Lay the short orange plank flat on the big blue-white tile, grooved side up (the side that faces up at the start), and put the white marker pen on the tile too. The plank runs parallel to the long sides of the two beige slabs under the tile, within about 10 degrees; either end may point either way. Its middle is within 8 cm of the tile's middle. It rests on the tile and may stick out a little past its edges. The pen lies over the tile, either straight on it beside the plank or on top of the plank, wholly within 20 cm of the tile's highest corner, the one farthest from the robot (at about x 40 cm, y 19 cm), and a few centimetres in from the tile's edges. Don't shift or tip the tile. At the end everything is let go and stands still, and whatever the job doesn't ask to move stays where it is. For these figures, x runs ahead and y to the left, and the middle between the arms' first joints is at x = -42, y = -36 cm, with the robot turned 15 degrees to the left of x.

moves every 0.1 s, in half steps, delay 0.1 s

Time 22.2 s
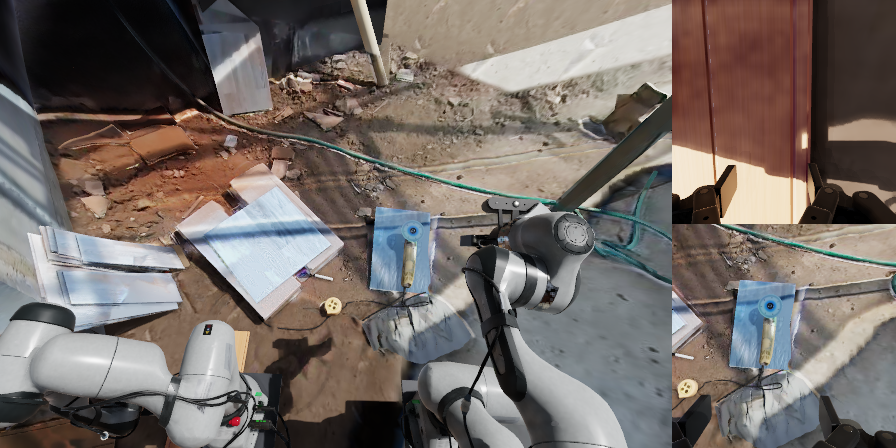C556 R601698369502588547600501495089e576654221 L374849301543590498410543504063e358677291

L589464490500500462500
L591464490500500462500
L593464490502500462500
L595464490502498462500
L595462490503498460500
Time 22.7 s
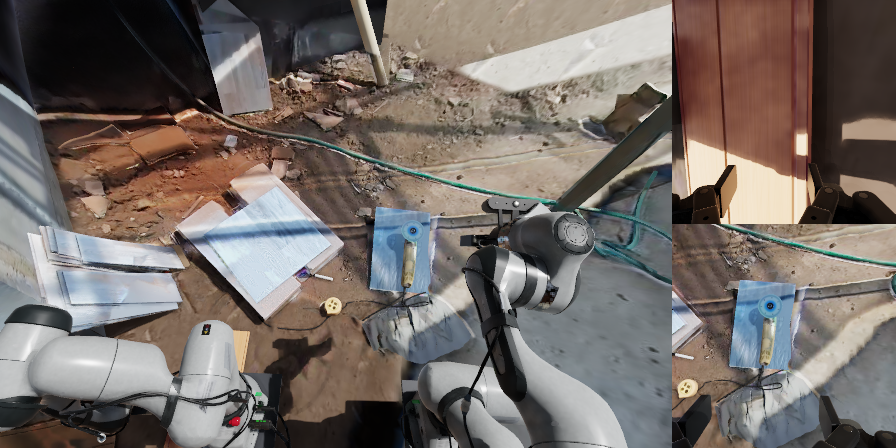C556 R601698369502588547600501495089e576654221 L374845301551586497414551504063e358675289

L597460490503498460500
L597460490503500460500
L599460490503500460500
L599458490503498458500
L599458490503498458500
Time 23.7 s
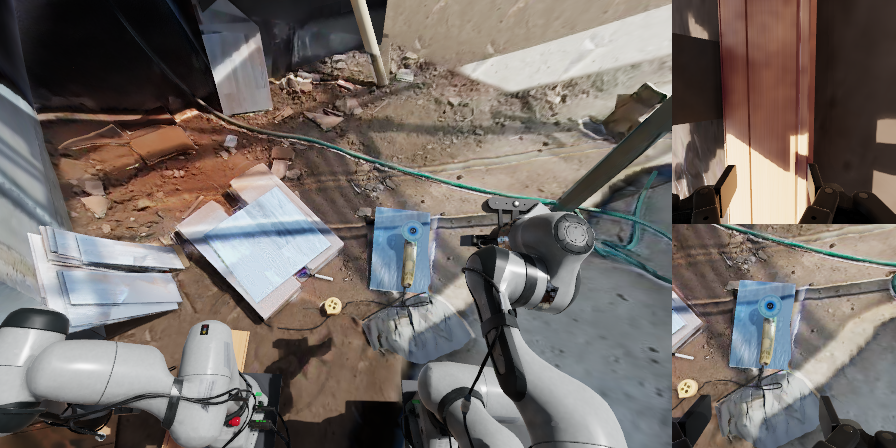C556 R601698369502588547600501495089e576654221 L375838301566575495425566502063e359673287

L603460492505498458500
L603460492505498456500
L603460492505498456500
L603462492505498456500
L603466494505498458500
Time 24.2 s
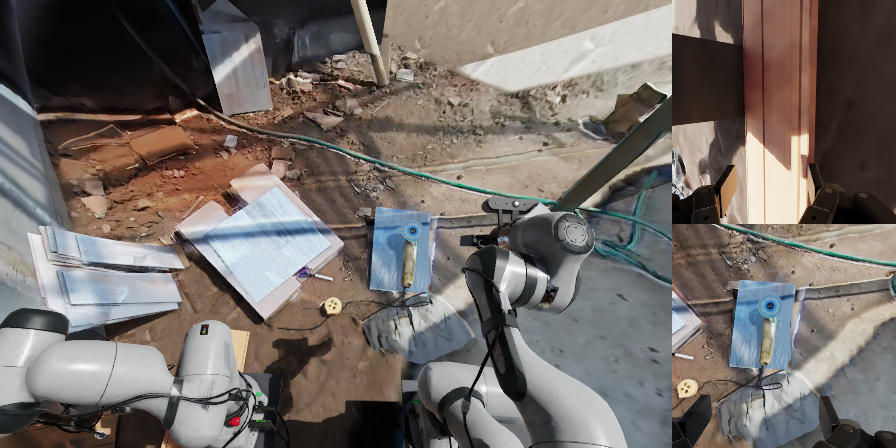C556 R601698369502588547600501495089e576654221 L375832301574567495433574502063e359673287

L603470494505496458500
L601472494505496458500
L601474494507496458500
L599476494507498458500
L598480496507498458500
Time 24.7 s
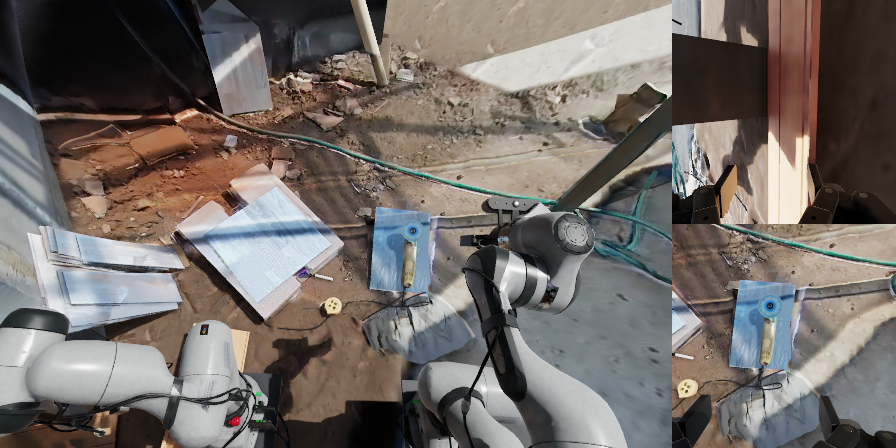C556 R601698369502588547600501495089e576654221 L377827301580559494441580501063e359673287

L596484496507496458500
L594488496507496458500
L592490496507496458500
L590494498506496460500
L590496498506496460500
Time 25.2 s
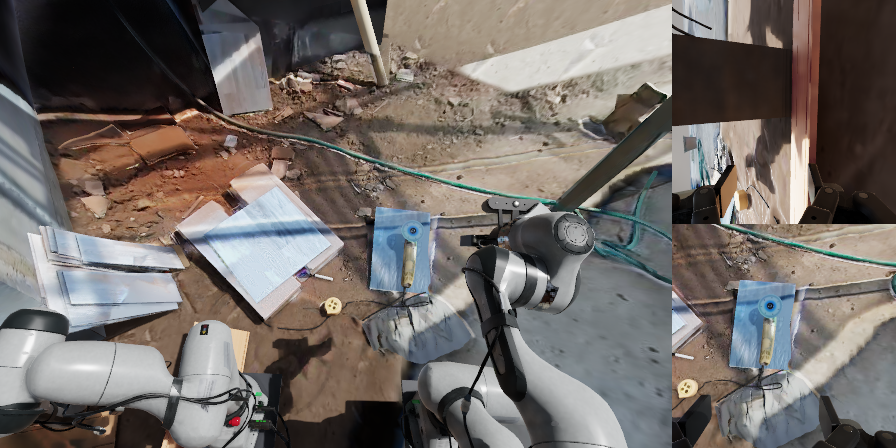C556 R601698369502588547600501495089e576654221 L378821300587550494450587500063e358675287

L588496498506496462500
L588496498506496460500
L586494497506496460500
L586496497506496462500
L584500499506496462500
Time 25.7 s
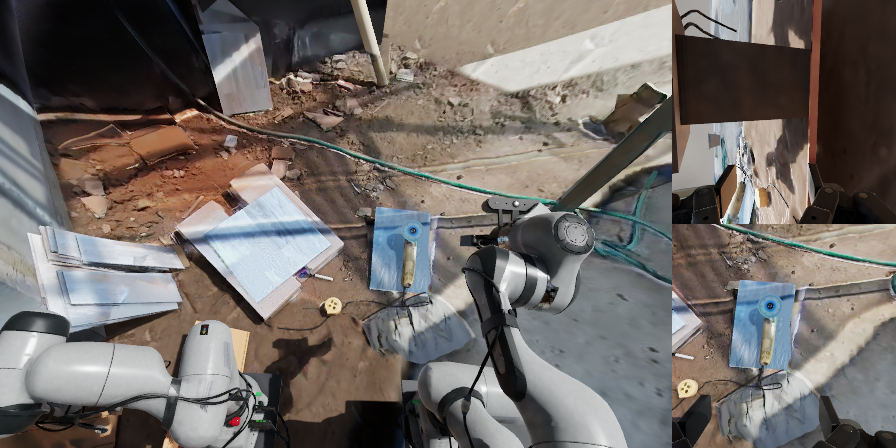C556 R601698369502588547600501495089e576654221 L380816300592540494460592499063e357677287

L582502499506496464500
L580506499506496464500
L576510499506496466500
L574514499506496466500
L572516501506496468500
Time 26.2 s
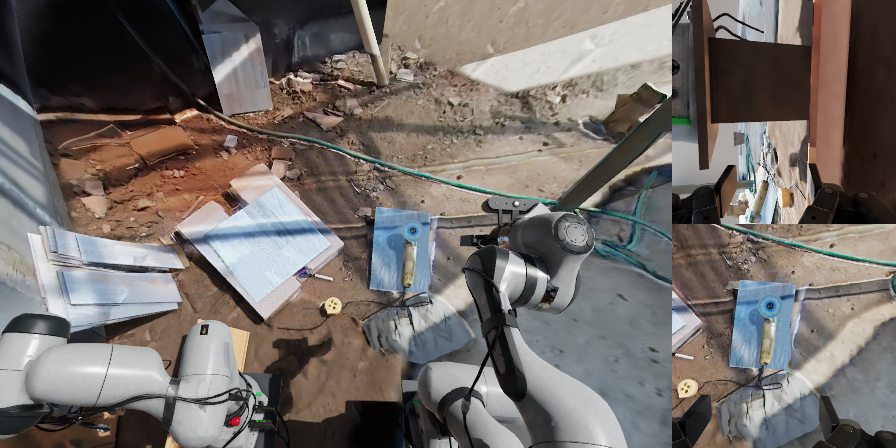C556 R601698369502588547600501495089e576654221 L383811300596528494472596499062e356680287

L568518500506496470500
L562526500507494476500
L554532501507494482500
L542532505509494489500
L523524509508496493500
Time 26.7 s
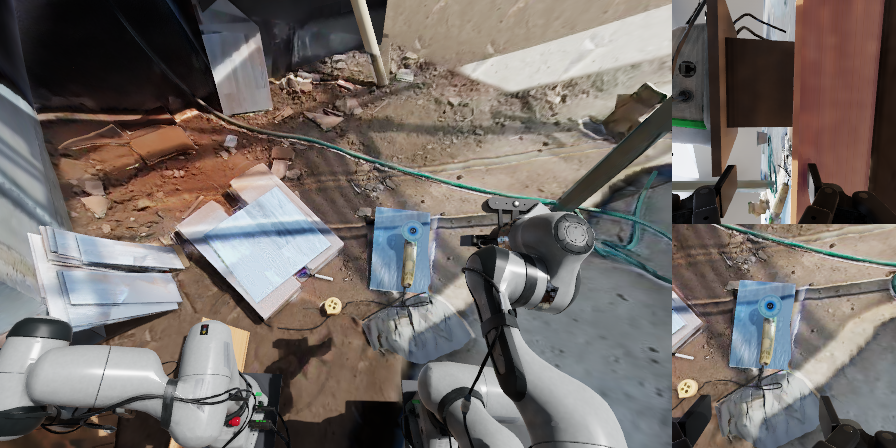C556 R601698369502588547600501495089e576654221 L390810299599515494485599497062e354685287

L507518510508496499500
L501516510508496501500
L503518510508496501500
L505520510508496501500
L500500500500500500500
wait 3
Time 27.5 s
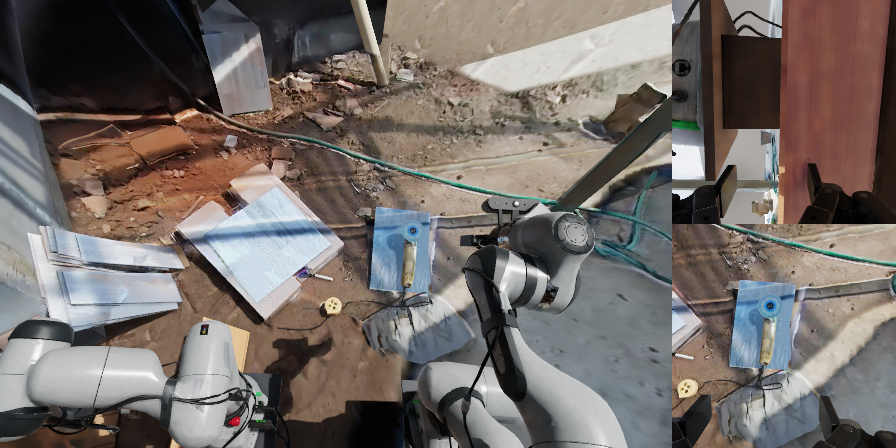C556 R601698369502588547600501495089e576654221 L392811299599514494486599497062e354688287

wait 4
L502502500507498508500
L502504498513496515500
L504508498512496529491
L508506497512496539491
L510502497509498545484
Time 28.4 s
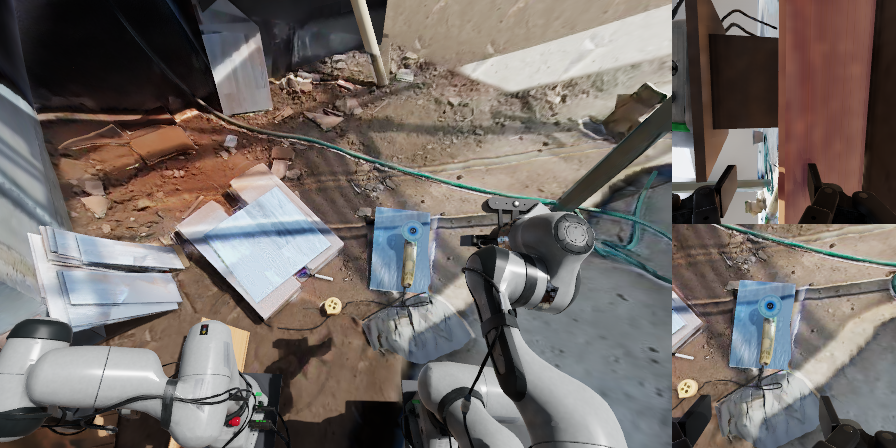C556 R601698369502588547600501495089e576654221 L391814299598521495479598499058e355684286

L512496497509500549492
L512494499509500551486
L512494499507500553492
L510494499507502553486
L508494499507502553492
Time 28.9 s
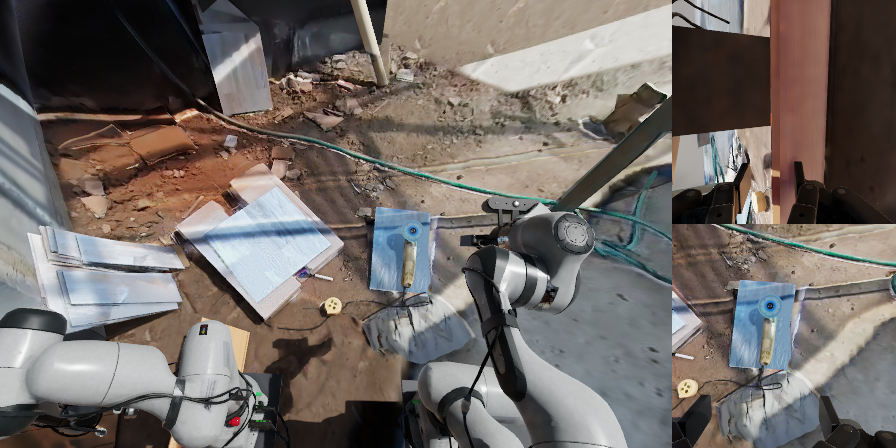C556 R601698369502588547600501495089e576654221 L392817299587549497451587501039e362668286

L506492498507502549488
L506492498505500544494
L504490498506500534492
L502490498504500528500
L494496498503502518481
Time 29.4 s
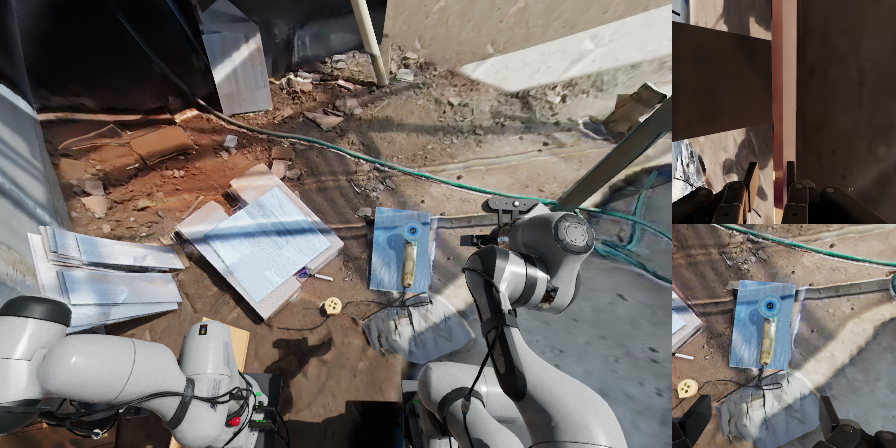C556 R601698369502588547600501495089e576654221 L392818299571571498429571503026e371655286

L486500499503502512484
L484502499503502508476
L484504501502500506490
L490500499502500502492
L494498500502500502492
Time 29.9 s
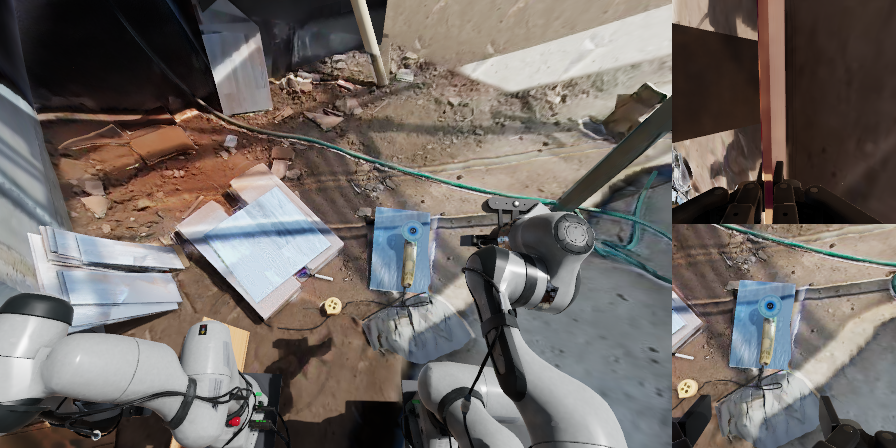C556 R601698369502588547600501495089e576654221 L391818299566575498425566504008e373653286

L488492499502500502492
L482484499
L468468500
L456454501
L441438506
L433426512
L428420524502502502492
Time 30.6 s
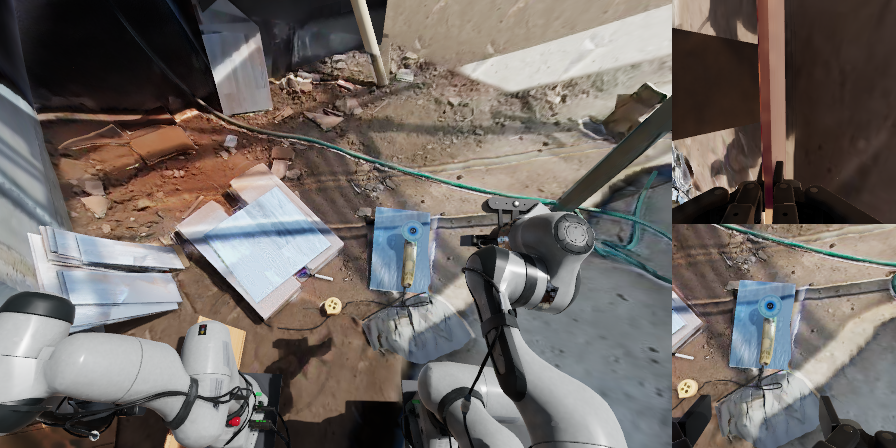C556 R601698369502588547600501495089e576654221 L387815299566575497425566504008e376650286

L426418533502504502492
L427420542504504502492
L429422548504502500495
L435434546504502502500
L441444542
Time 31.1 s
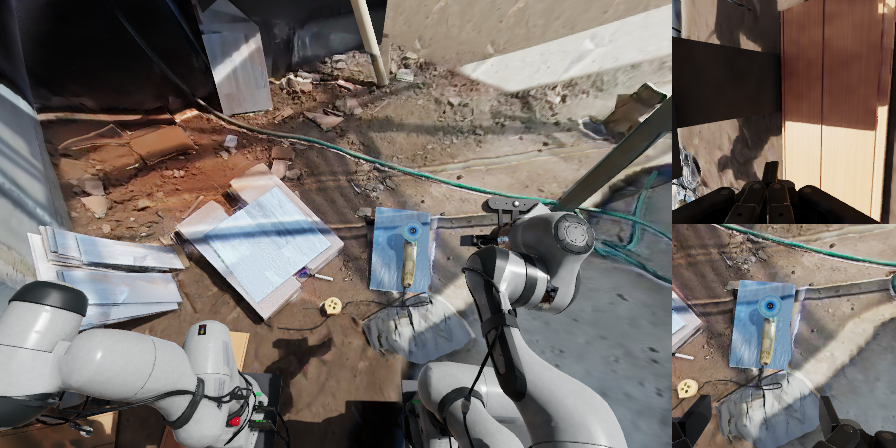C556 R601698369502588547600501495089e576654221 L375802303565576493424565507000e383644288

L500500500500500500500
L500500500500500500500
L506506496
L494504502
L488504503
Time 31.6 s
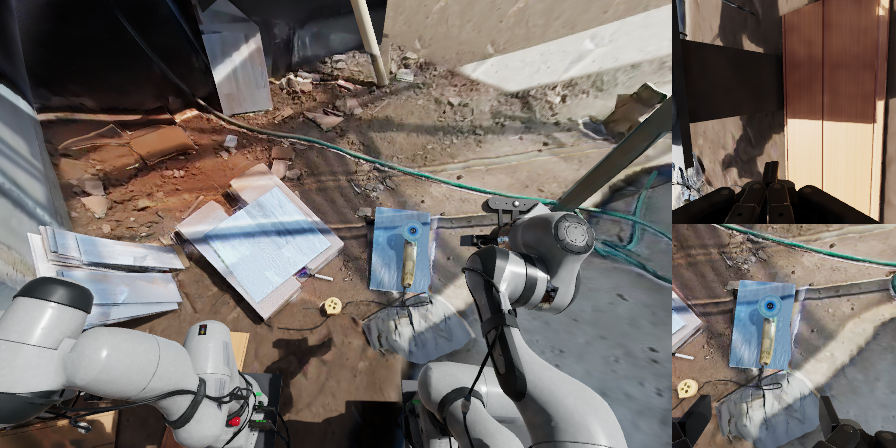C556 R601698369502588547600501495089e576654221 L373798304565576492425566508000e385643289

L488504503
L484528501501498508520
L480552499503498514520
L480580495503496518540
L487600491503496518527
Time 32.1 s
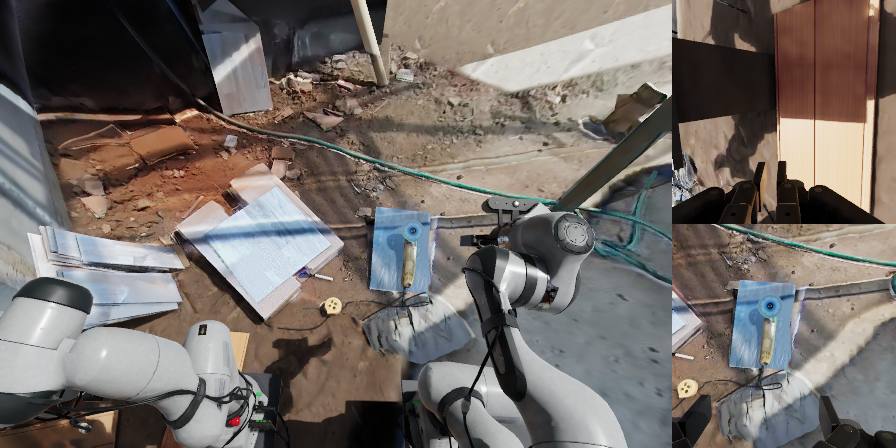C556 R601698369502588547600501495089e576654221 L371801304562579493422562508017e384643289

L489602491501496518520
L488606493501496518530
L486608493501496518520
L484600495501496518520
L484600495501496518509
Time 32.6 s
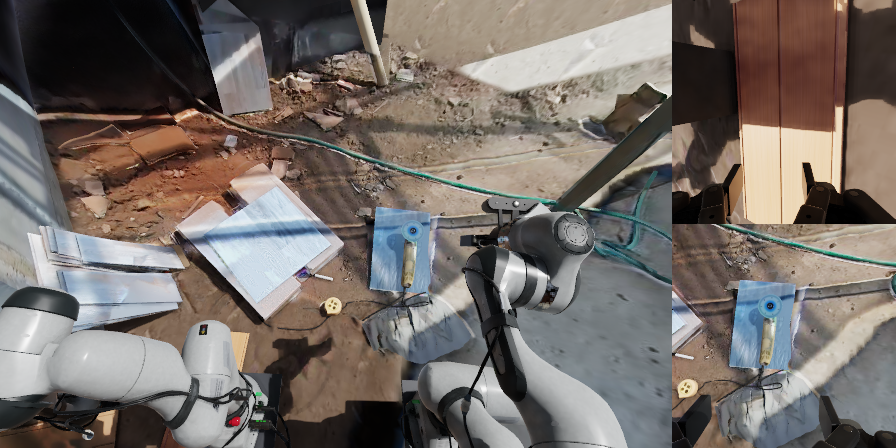C556 R601698369502588547600501495089e576654221 L369818302551586496415551508057e375651288

L484602493501496520500
L484598495501496518500
L488596495499496516500
L490590497499496514500
L486582499499496512500
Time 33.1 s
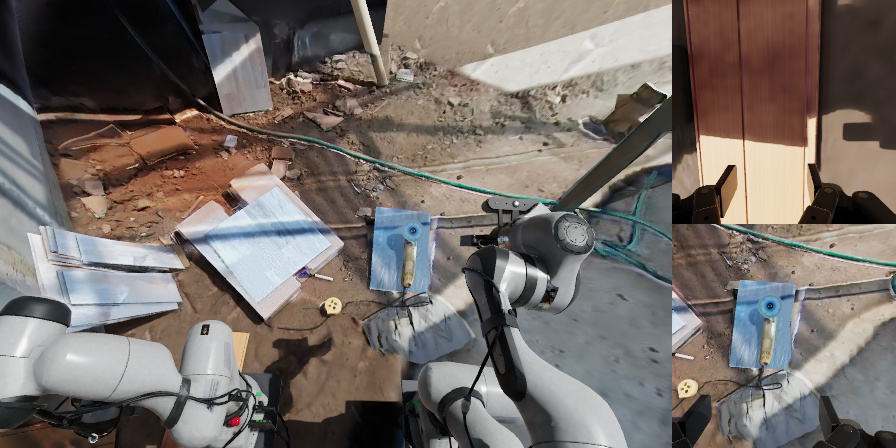C556 R601698369502588547600501495089e576654221 L368834300541591499409541507062e366662288

L486572499499496510500
L488562501500496506500
L490552501
L492544501
L492540501
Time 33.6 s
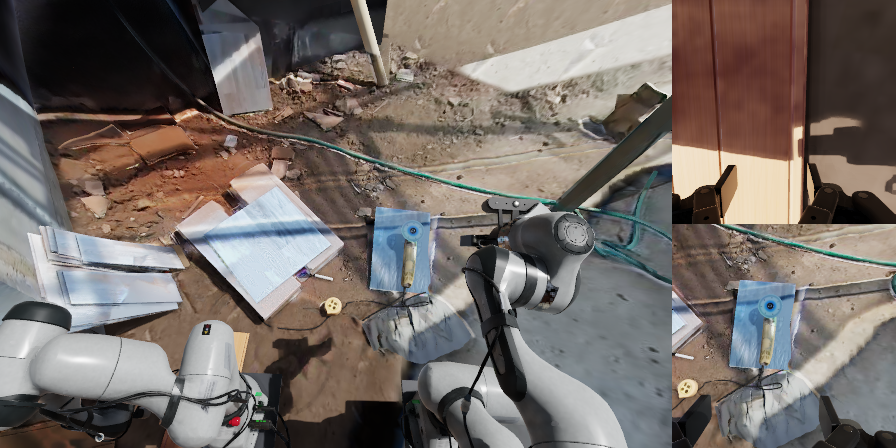C556 R601698369502588547600501495089e576654221 L368844300537593500407537506062e361670289

L492534501
L494534502
L494534502
L496534502
L496530502
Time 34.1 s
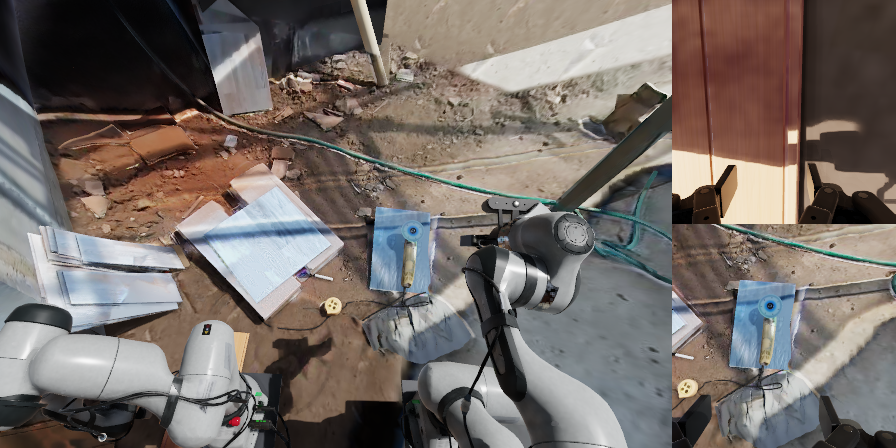C556 R601698369502588547600501495089e576654221 L368847300537593500407537506062e359674290

L494524502
L494520502
L494518502
L494516502
L494516502
L494516502
L494516502
L494516502
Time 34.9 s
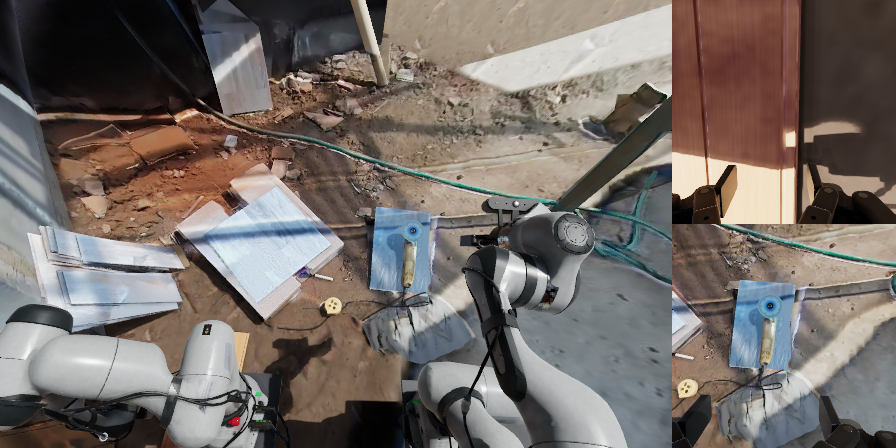C556 R601698369502588547600501495089e576654221 L367849300537593500407537506062e358676290

L496514500
L498512500
L500508500
hold
hold
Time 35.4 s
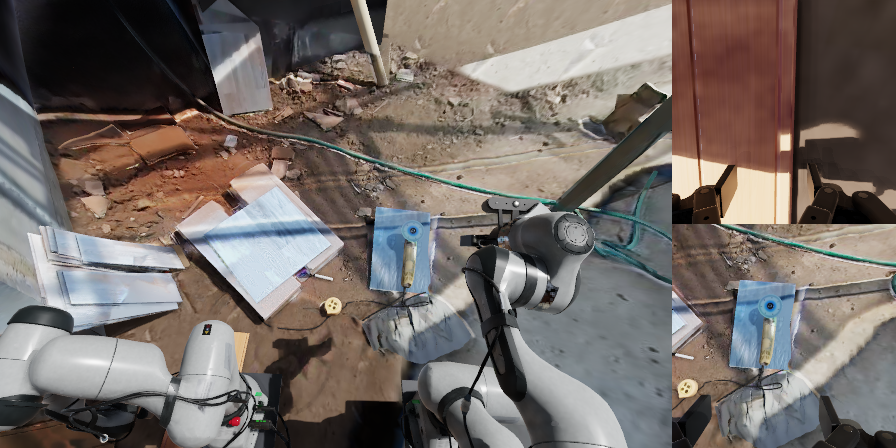C556 R601698369502588547600501495089e576654221 L367851300537593499407537505062e357677290

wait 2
L504498500
L506502498
L510504499498500498500
L514508499
L516510499
L516510501
L514512501
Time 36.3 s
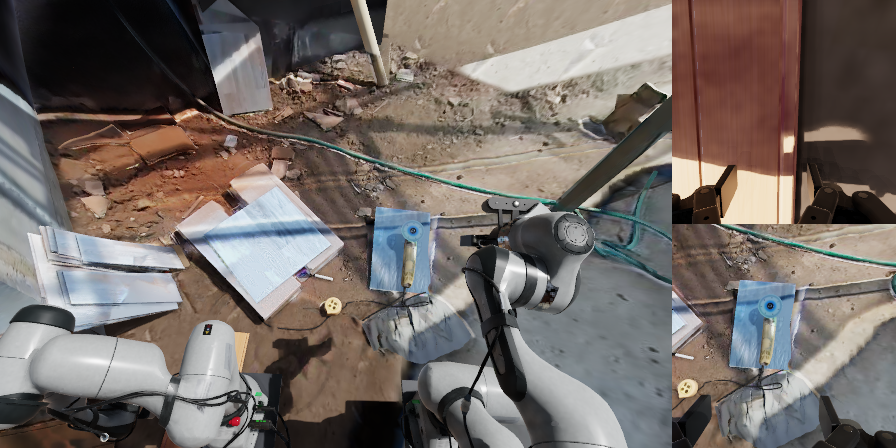C556 R601698369502588547600501495089e576654221 L368852300537593499407537505062e357678291

L514512499
L514510499
L514510499
L520508497e498508502
L526504498
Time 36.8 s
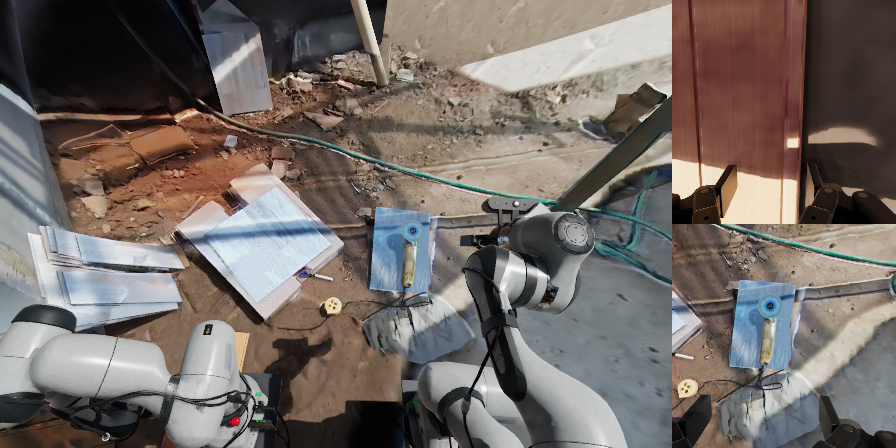C556 R601698369502588547600501495089e576654221 L370853300537593499407537505062e356680291

L533502492
L537500486
L541502483
L541506481
L537508482
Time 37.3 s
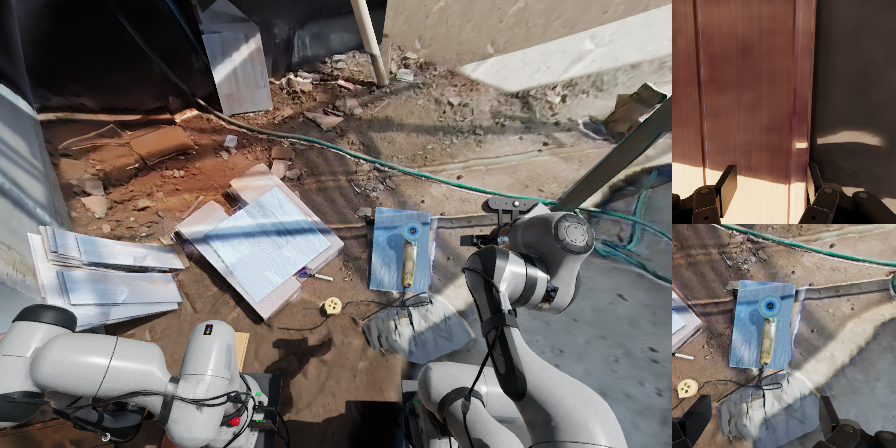C556 R601698369502588547600501495089e576654221 L372853299536593499407536505062e356680292

L541512485
L545510487
L543506487
L547504489498498494500
L549500489498500494500
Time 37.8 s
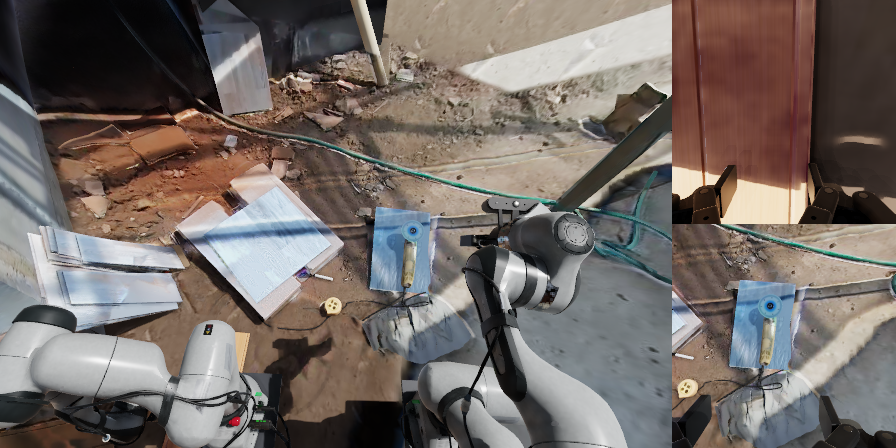C556 R601698369502588547600501495089e576654221 L373853298535594499406535505063e356680291

L547498491498500494500e500502498
L547496491498498494500
L539496492500498494500
L534500494500498494500
L534500494500500494500
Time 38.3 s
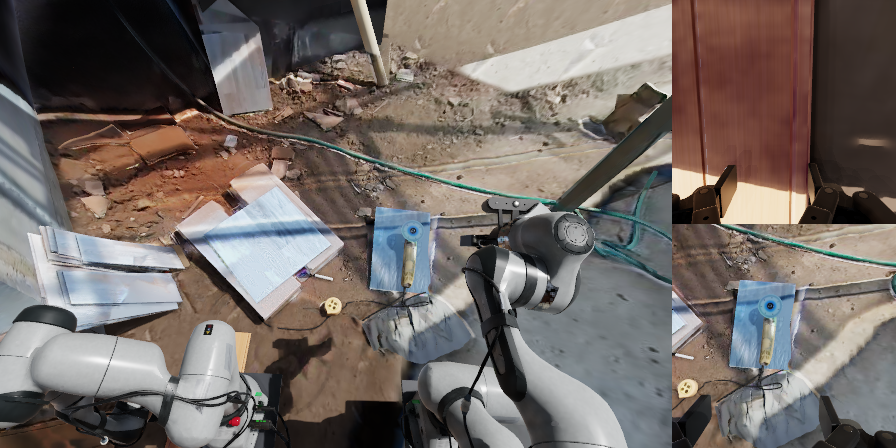C556 R601698369502588547600501495089e576654221 L374853298535594498406535505063e356680291

L534500494500498494500
L500500500500500500500
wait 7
L508498501501500492500
L520498499501498486500
L530498500501498486500
L540498499501498486500
L550498499501498488500
L558498498501498488500
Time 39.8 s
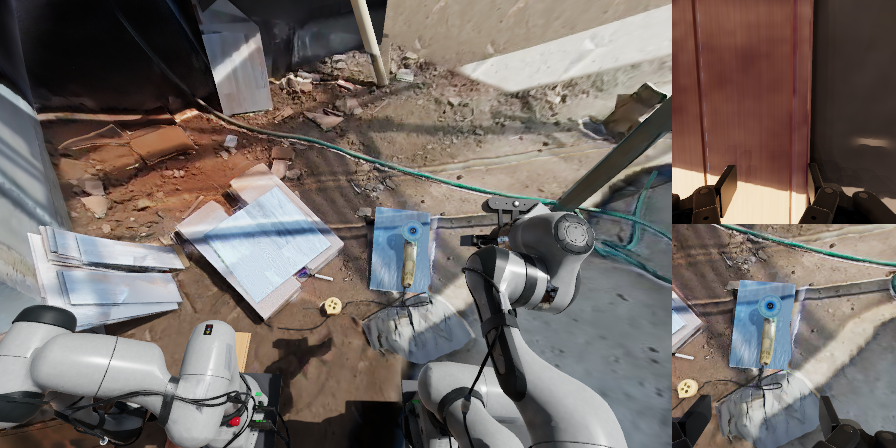C556 R601698369502588547600501495089e576654221 L374853298536593498407536505063e356680291

L560498498501498488500
L562500498501498488500
L562496498501498488500
L564492498501498488500
L566490498501498488500
L568488498501498488500
L568484498501498486500
L570480496501498484500
L572476497501498482500
L576472497501498480500
L578466497502498476500
L578460497502498472500
L580454497500498468500
L582450497500498466500
L584446497500498466500
L584446499502500464500
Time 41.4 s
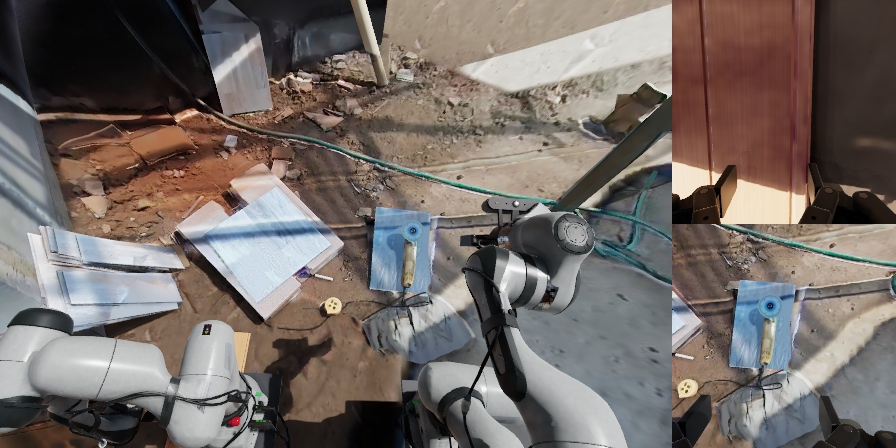C556 R601698369502588547600501495089e576654221 L374851297541591497409541504063e357679289

L586446499502500464500
L588446500502500462500
L590446502502500462500
L592448502504500462500
L594448504504500462500
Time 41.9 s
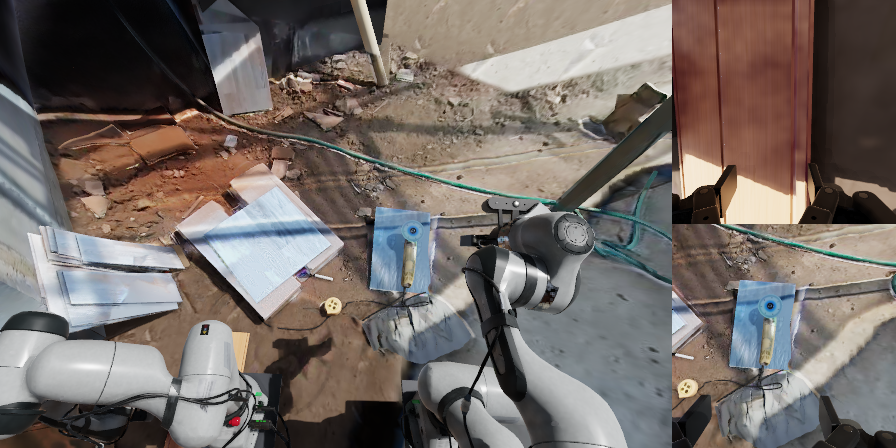C556 R601698369502588547600501495089e576654221 L374847297550587496413550503063e358676286

L596448504504498462500
L596446504506498460500
L598444504506498460500
L600442504506498460500
L600442504507498458500
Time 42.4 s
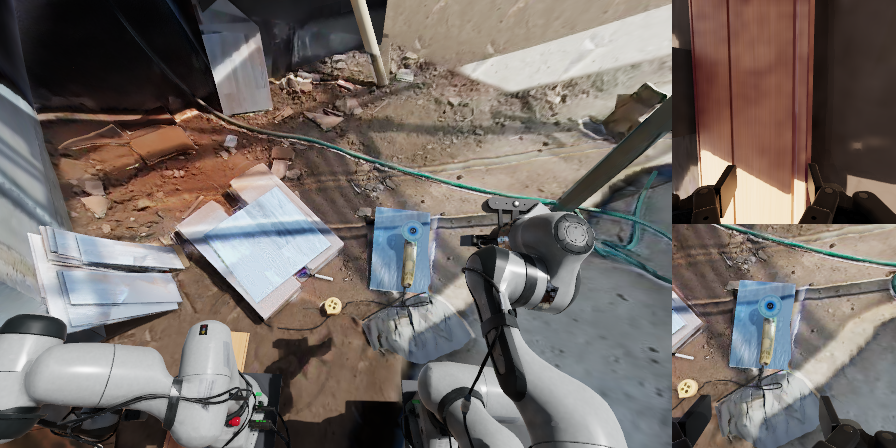C556 R601698369502588547600501495089e576654221 L374844297557582495418557502063e358675285

L602442504507498458500
L604442505507498458500
L604442505507498458500
L606440505507496456500
L606440505509496456500
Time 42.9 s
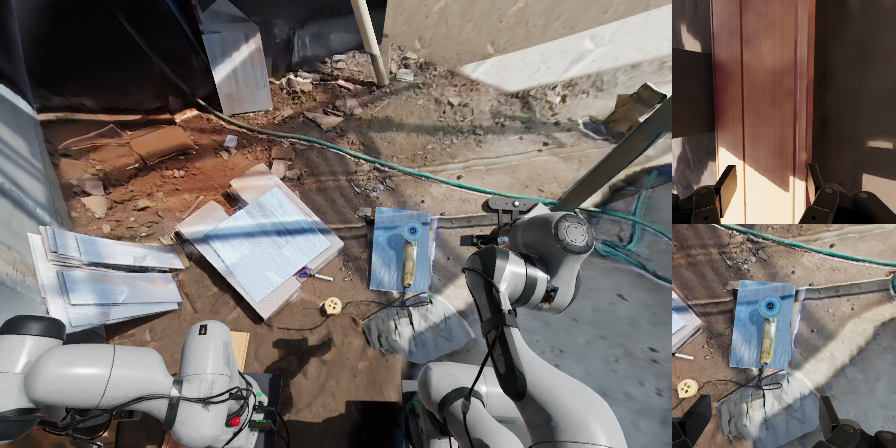C556 R601698369502588547600501495089e576654221 L374840296564576494424564502063e359675285

L608440505509496456500
L608440505509496456500
L608442505509496456500
L608442505509496454500
L610444505509494454500
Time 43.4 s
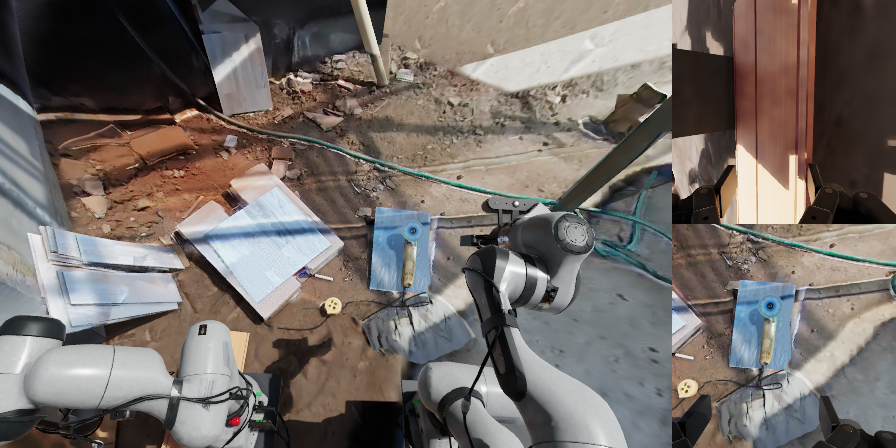C556 R601698369502588547600501495089e576654221 L374836296571570493430571501063e359675284

L610446505509494454500
L610448505509494454500
L610450505509494454500
L610454505511494455500
L608458505511494455500
